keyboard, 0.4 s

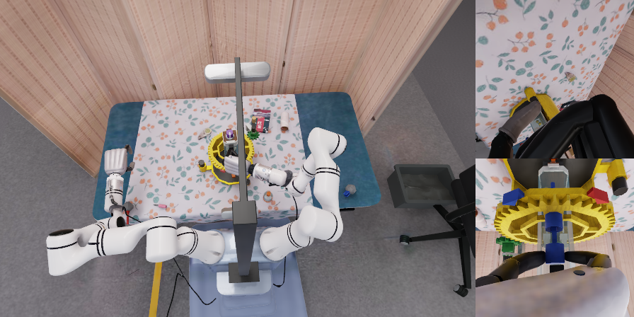R -36 1014 559, -12 65 75, -99 -3 -13, 22, tips -7 98 118, -21 117 147, -26 82 95, -39 82 75, -57 86 66. L -459 986 538, 41 75 52, -16 -51 85, 32, tips 16 92 117, 38 127 140, 39 81 90, 54 82 79, 65 87 60. Camera 1245, -1 88 48, 100 2 0

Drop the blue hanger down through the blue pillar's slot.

R> f11 x9 L> z4
